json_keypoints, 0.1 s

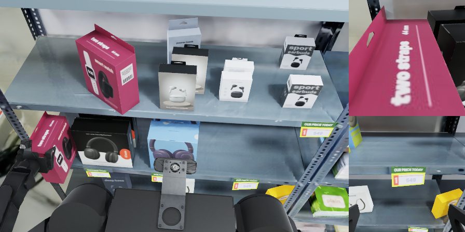R 189 -269 73, 97 0 -24, 0 -100 0, 98. L 339 493 210, 96 -6 -28, -6 -100 -1, 67. Camera -257 -20 1124, 65 4 -76, 7 -100 0
{"right": {"points": [72.3, -269.5, 101.4, 188.7, -210.4, 72.7, 189.0, -328.2, 72.9]}, "left": {"points": [223.5, 499.9, 243.3, 335.9, 449.8, 209.5, 341.2, 536.6, 210.4]}}

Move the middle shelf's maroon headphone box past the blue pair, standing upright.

{"right": {"points": [72.1, -269.8, 101.4, 188.5, -209.6, 72.6, 188.8, -329.5, 72.9]}, "left": {"points": [181.3, 500.2, 238.2, 294.8, 469.7, 204.2, 297.6, 516.9, 204.3]}}
